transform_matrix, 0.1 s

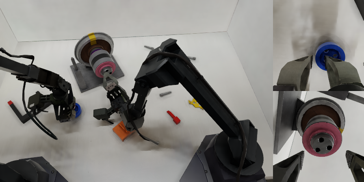R 355 34 112, 95 31 1, -10 27 96, 68. L 272 200 32, 0 0 -100, 100 1 0, 24. Camera -119 -3 715, 56 -8 -83, -15 -99 -1
right matrix: -0.289 -0.099 0.952 0.355 0.913 0.272 0.305 0.034 -0.289 0.957 0.012 0.112; gripper: 0.068
left matrix: -0.010 1.000 -0.002 0.272 1.000 0.010 0.001 0.200 0.001 -0.002 -1.000 0.032; gripper: 0.024

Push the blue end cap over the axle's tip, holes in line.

right matrix: -0.289 -0.100 0.952 0.355 0.913 0.272 0.305 0.034 -0.289 0.957 0.012 0.112
left gripper: 0.000
